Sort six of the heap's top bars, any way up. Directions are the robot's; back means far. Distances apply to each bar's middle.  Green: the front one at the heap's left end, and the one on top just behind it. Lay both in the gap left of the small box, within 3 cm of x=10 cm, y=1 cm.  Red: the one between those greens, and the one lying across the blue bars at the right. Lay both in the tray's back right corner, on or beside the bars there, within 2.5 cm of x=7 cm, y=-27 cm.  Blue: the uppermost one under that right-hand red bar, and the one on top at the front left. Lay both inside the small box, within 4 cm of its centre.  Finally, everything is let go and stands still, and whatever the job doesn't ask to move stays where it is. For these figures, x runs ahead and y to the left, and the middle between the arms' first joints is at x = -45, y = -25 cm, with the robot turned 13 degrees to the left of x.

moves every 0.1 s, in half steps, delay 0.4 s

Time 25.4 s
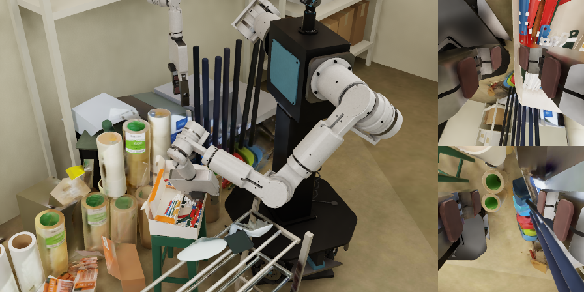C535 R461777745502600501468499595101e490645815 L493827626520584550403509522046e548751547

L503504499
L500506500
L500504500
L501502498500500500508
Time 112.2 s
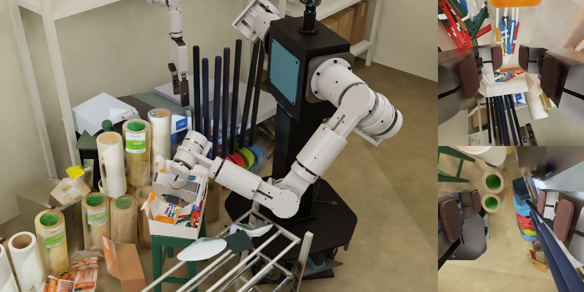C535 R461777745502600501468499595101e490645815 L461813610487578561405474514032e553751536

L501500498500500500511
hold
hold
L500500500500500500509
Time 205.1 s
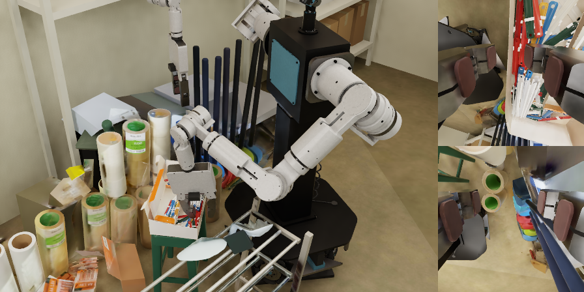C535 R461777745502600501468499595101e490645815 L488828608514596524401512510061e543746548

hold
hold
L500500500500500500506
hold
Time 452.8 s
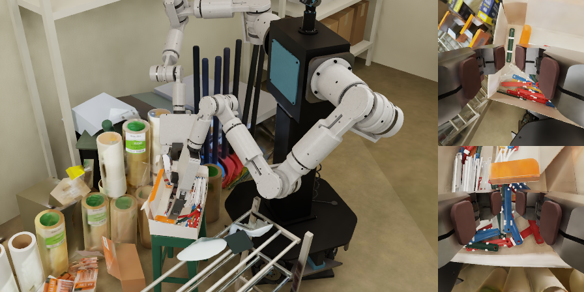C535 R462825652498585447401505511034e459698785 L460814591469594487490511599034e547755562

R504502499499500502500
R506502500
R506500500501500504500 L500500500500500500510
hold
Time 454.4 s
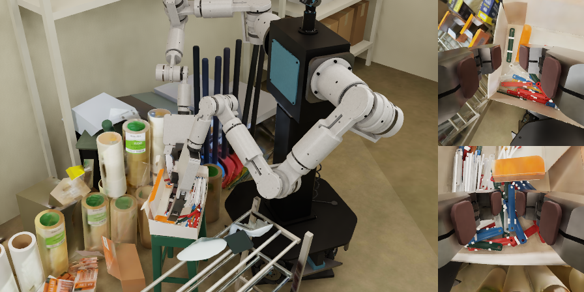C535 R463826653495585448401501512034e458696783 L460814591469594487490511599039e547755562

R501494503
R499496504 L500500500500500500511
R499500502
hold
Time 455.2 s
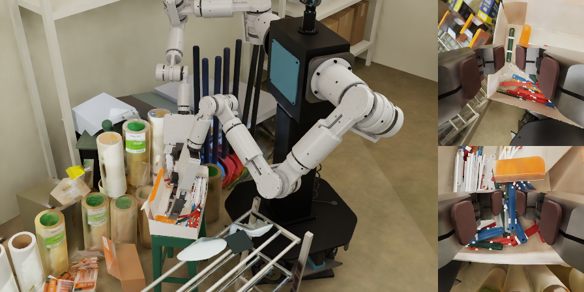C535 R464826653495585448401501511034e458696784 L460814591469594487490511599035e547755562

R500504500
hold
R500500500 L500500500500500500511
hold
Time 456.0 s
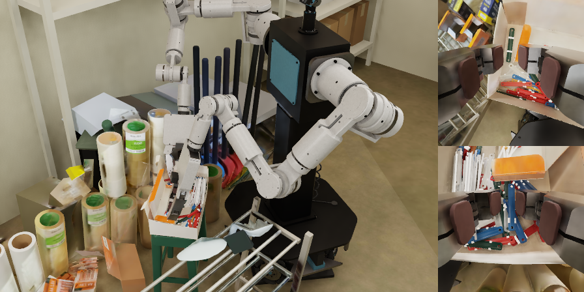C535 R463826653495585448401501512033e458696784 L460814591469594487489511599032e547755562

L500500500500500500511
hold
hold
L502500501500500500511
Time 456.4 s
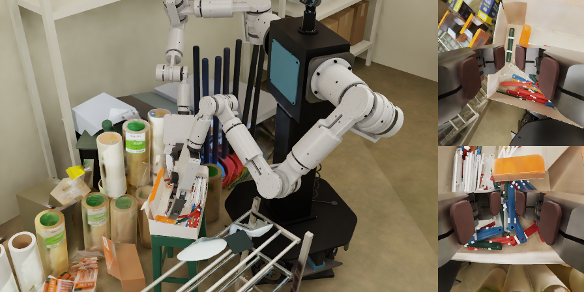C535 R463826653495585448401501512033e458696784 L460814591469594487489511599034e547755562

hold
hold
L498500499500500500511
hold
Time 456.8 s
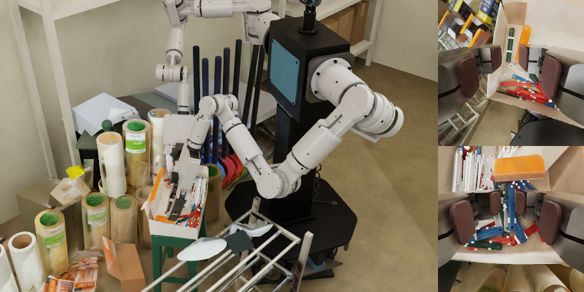C535 R463826653495585448401501512033e458696784 L460814591469594487489511599038e547755562

hold
L500500500500500500511
hold
hold
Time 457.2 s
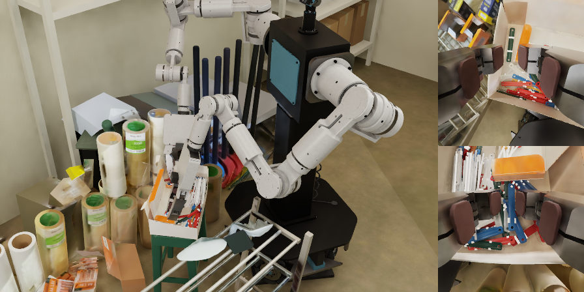C535 R463826653495585448401501512033e458696784 L460814591469594486489511599032e547755562

L500500500500500500512
L500500500
hold
L502500501500502500511
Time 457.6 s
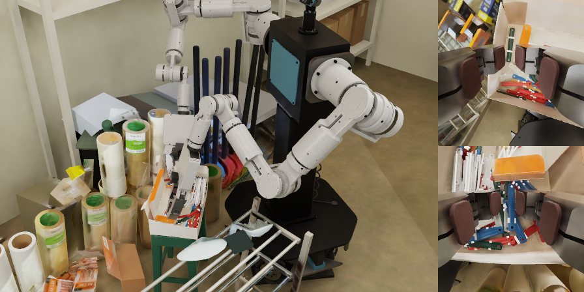C535 R463826653495585448401501512033e458696784 L460814591469594487489511599034e547755562

hold
hold
L500502500500500500511
hold
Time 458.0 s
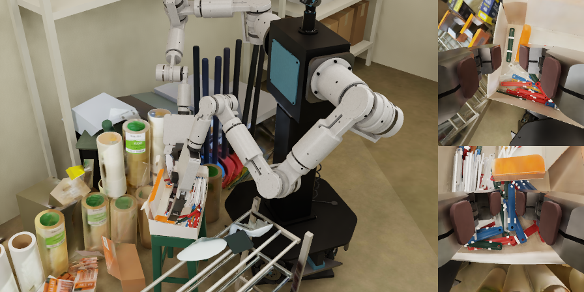C535 R463826653495585448401501512033e458696784 L460814591469594487489511599039e547755562

hold
L500500500500500500511
hold
hold
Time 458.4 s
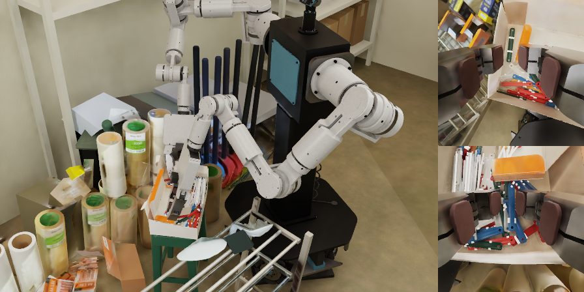C535 R463826653495585448401501512033e458696784 L460814591469594486489511599032e547755562

L500500500500500500511
hold
hold
L500500500500500500511
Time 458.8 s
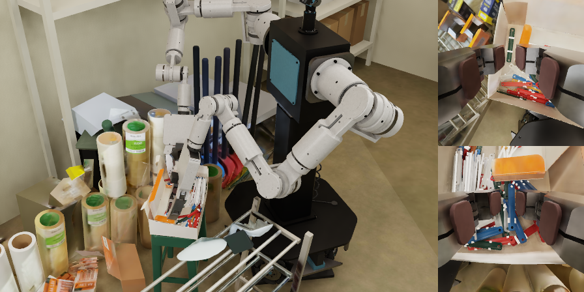C535 R463826653495585448401501512033e458696784 L460814591469594487489511599034e547755562

hold
hold
L498500499500500500511
L498500499
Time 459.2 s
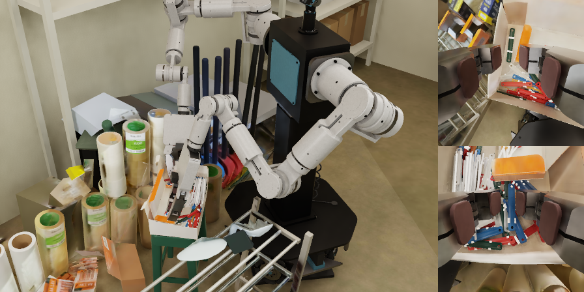C535 R463826653495585448401501512033e458696784 L460814591469594487489511599038e547755562

hold
L502500501500500500512
hold
hold
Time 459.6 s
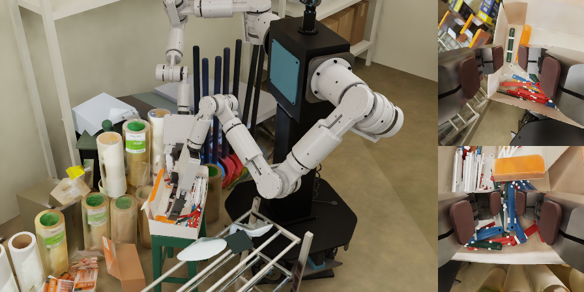C535 R463826653495585448401501512033e458696784 L460814591469594487490511599032e547755562

L500500500500500500510
hold
hold
L500500500500500500512
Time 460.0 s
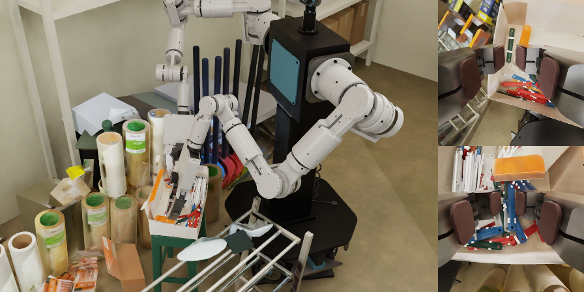C535 R463826653495585448401501512033e458696784 L460814591469594487490511599035e547755562

hold
hold
L501500498500500500511
hold
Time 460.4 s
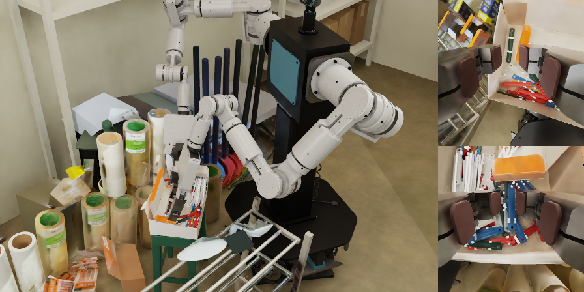C535 R463826653495585448401501512033e458696784 L460814591469594487490511599038e547755562

hold
L500500500500500500511
L499500502
hold
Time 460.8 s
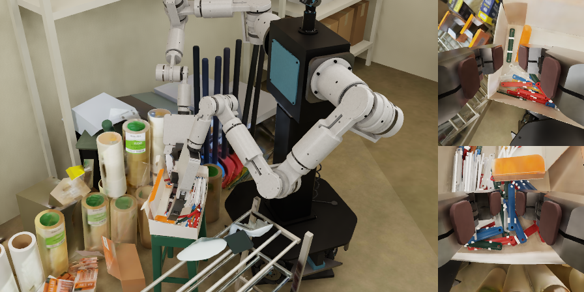C535 R463826653495585448401501512033e458696784 L460814591469594487490511599033e547755562

L500500500500500500511
hold
hold
L500500500500500500511
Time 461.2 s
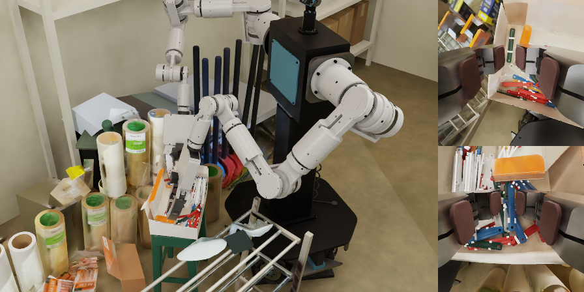C535 R463826653495585448401501512033e458696784 L460814591469594487490511599035e547755561

hold
hold
L500500500500500500511
hold
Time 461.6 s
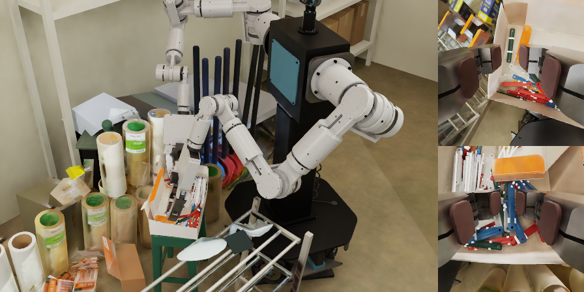C535 R463826653495585448401501512033e458696784 L460814591469594487490511599038e547755561

hold
L498498499500500500511
hold
hold
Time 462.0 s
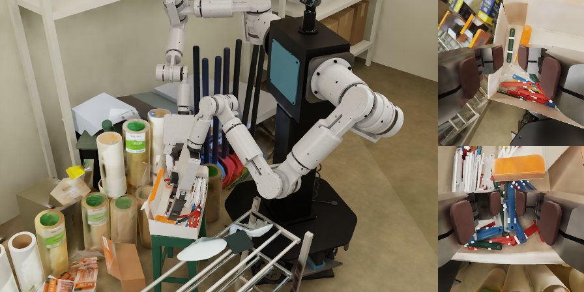C535 R463826653495585448401501512033e458696784 L460814591469594487490511599032e547755561

L500500500500498500512
hold
R502500501500500500495
R500500500500500500495 L500500500500500500510
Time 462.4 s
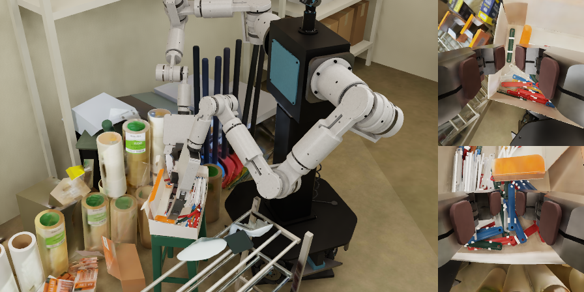C535 R463826653495585448401501512033e458696784 L460814591469594487490511599034e547755561

R498500499500500500495
R500502500500500500495
L500502500500500500511
R498502499500500500495
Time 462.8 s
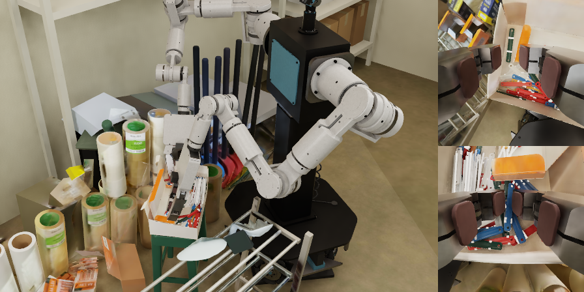C535 R463827653495585448401501512026e458696784 L460814591469594487490511599038e547755562

R498500499500500500495
L500498500500500500511
hold
hold
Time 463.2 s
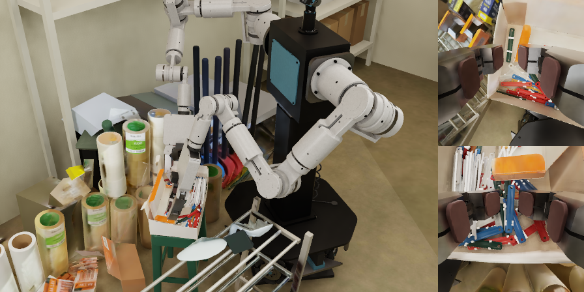C535 R463827653495585448401501511022e458696784 L460814591469594487489511599032e547755562

R499496502 L500500500500500500511
R501492503
R501486503
R499478504501500503500 L500500500500500500512
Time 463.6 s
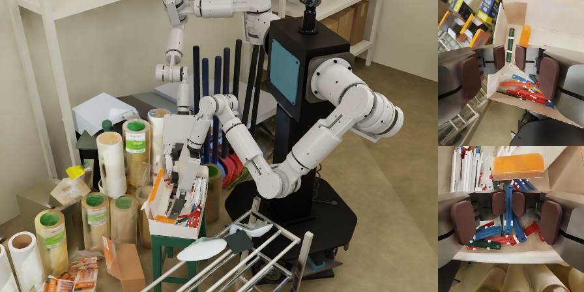C535 R463827653495585448401501511019e458696784 L460814591469594487489511599034e547755562

R499470504502500507500
R500462500500500511500
R500460494500498513500 L500500500500500500511
R501462492500498513500
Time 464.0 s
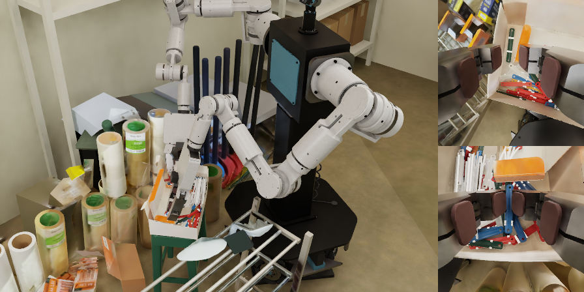C535 R464825653495585448401501511018e458695784 L460814591469594487489511599038e547755562

R502478494501500509500e499466480
R501492496e499476485 L500500500500500500511
hold
hold
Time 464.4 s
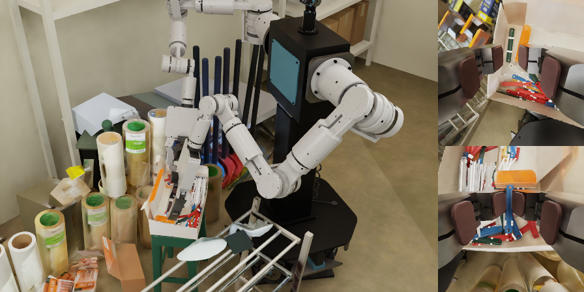C535 R463818654488585448401493511018e458689783 L460814591469594487489511599033e547755562

L500500500500500500511
hold
hold
L500500500500500500511
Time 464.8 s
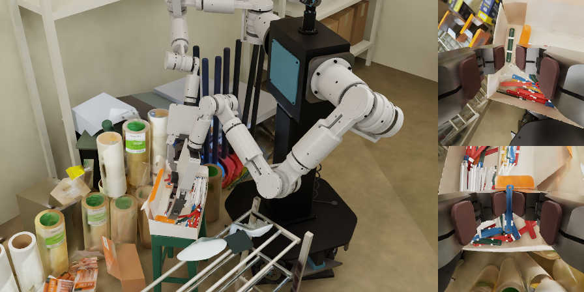C535 R463816653486585449401491512018e458685780 L460814591469594487489511599035e547755562

hold
hold
L500500500500500500511
hold
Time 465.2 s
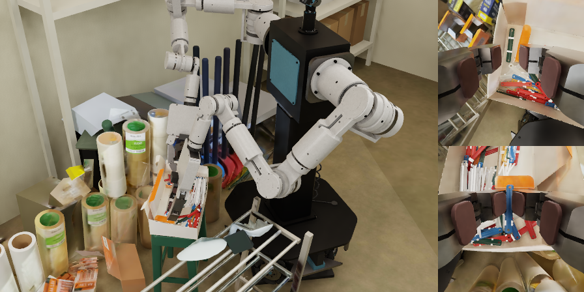C535 R463816653486585449401491512018e458685780 L460814591469594487489511599038e547755562

hold
L500500500500500500511
hold
hold
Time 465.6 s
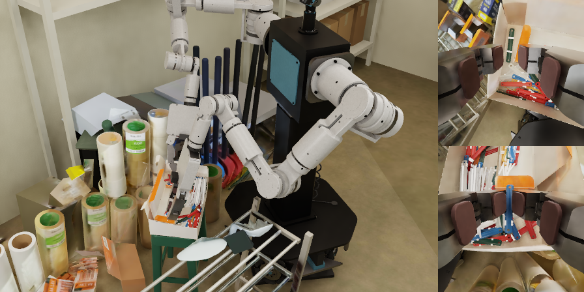C535 R463816653486585449401491512018e458685780 L460814591469594487489511599032e547755562

L500500500500500500511
hold
hold
L500500500500500500512
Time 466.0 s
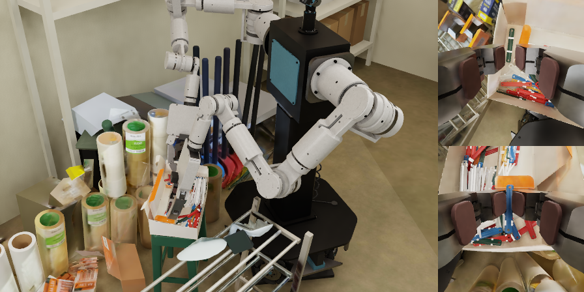C535 R463816653486585449401491512018e458685780 L460814591469594487489511599034e547755562

hold
hold
L500500500500500500510
hold
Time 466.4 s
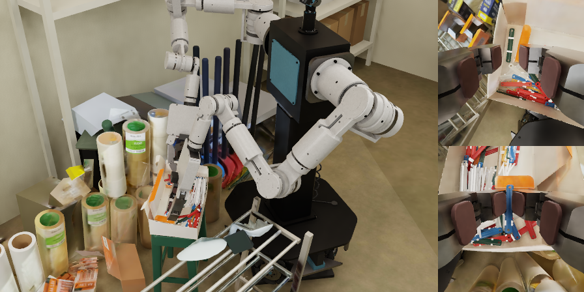C535 R463816653486585449401491512018e458685780 L460814591469594487489511599038e547755562

hold
L500500500500500500512
hold
hold
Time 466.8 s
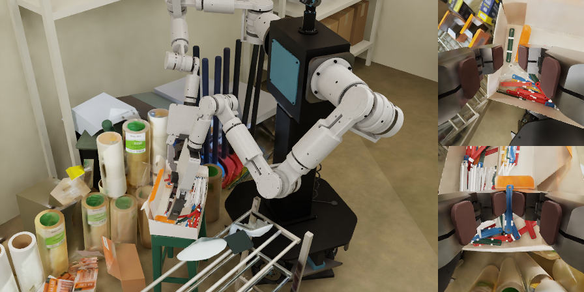C535 R463816653486585449401491512018e458685780 L460814591469594487489511599032e547755562

L500500500500500500510
R496494475497498508500
R493488449497496514500
R496490424500496517500 L500500500500500500512
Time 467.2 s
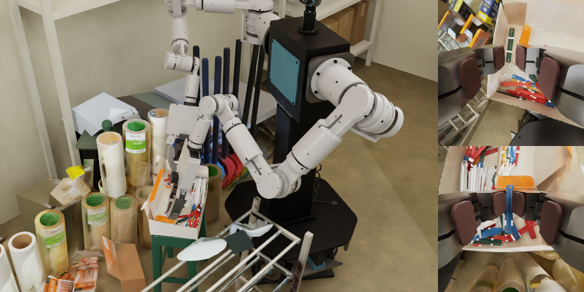C535 R463816653486585449401491512018e458685780 L460814591469594487489511599035e547755562

R493494408504498518500
R494498400507500515500e509498360
R491502397508502514500e517498359 L500500500500500500511
R489510409506500513500
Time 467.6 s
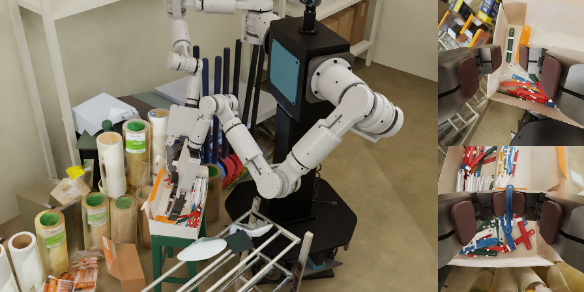C535 R462814646481583448402484510018e458685772 L460814591469594487489511599038e547755562

R492518423503498510500
R494528451500498506500 L500500500500500500511
R496532471496498505500
R498528489
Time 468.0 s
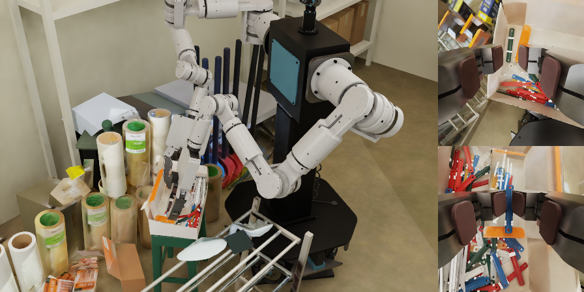C535 R458814626471583452405472510018e459687747 L460814591469594487489511599032e547755562

R501522496 L500500500500500500511
R500512500
R502504501
L500500500500500500511
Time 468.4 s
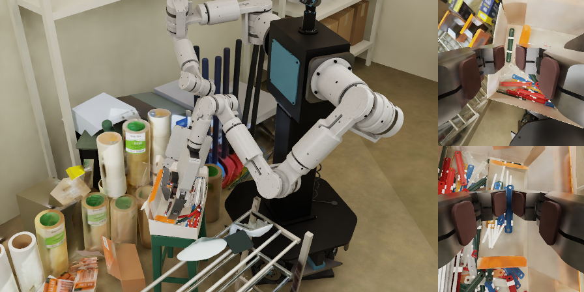C535 R456819617467581451406467509018e461692737 L460814591469594487489511599035e547755562

L500500500
hold
L500500500500500500511
hold
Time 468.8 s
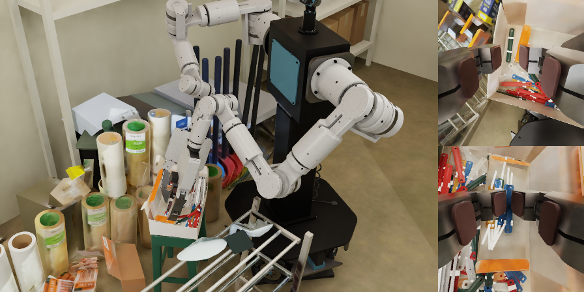C535 R456821617467581451406467509018e461694737 L460814591469594487489511599038e547755562

hold
L502500501500500500511
hold
hold
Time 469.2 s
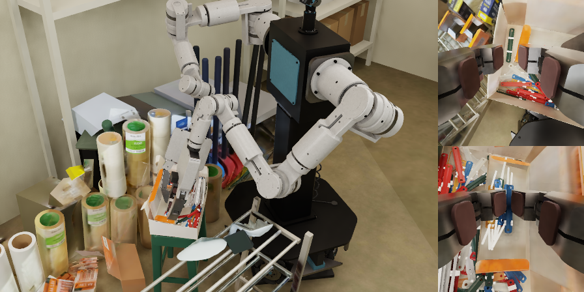C535 R456821617467581451406467509018e461694737 L460814591469594487489511599032e547755562

L500502500500500500512
hold
hold
L500498500500500500511
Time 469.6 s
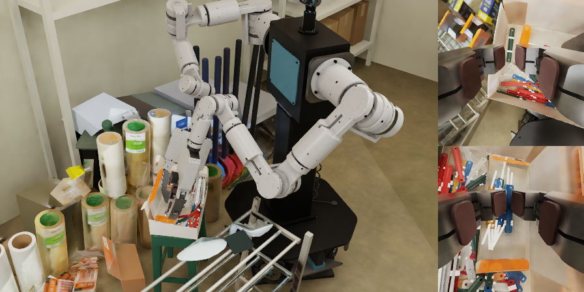C535 R456821617467581451406467509018e461694737 L460814591469594487489511599034e547755562

hold
hold
L498500499500500500511
hold
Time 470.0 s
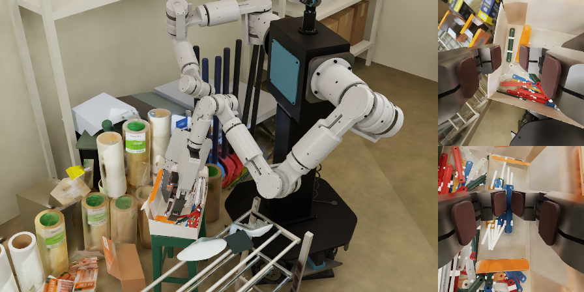C535 R456821617467581451406467509018e461694737 L460814591469594486489511599039e547755562

hold
L502502501500500500511
L500500500
hold
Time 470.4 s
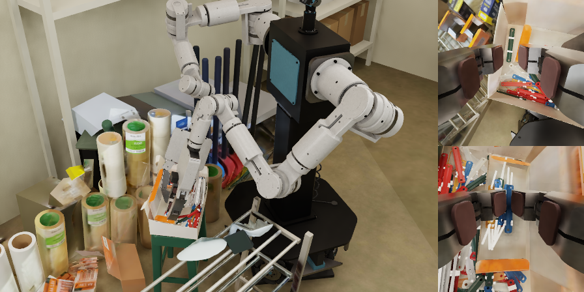C535 R456821617467581451406467509018e461694737 L460814591469594486489511599032e547755562

L500500500500500500511
hold
hold
L500500500500500500511
